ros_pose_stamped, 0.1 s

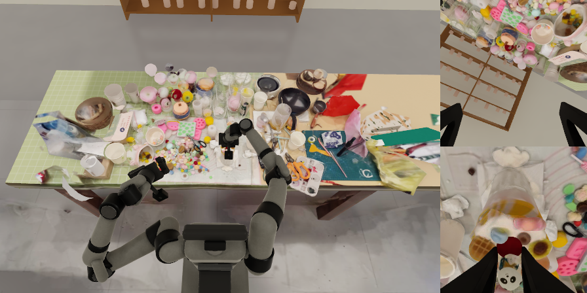R 540 -57 171, 14 0 -99, 0 100 0, 23. L 273 241 473, 78 -1 -63, -30 87 -39, 89. Camera -143 -7 1348, 50 -1 -87, 1 -100 1
right_pose: {position: {x: 0.5403, y: -0.0572, z: 0.1708}, orientation: {x: 0.002, y: 0.998, z: -0.002, w: 0.070}}
right_gripper: {position: 0.0226}
left_pose: {position: {x: 0.2734, y: 0.2409, z: 0.4732}, orientation: {x: -0.228, y: 0.873, z: -0.114, w: 0.416}}
left_gripper: {position: 0.0893}

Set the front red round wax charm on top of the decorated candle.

right_pose: {position: {x: 0.5404, y: -0.0573, z: 0.1692}, orientation: {x: 0.000, y: 0.998, z: -0.002, w: 0.070}}
right_gripper: {position: 0.0342}
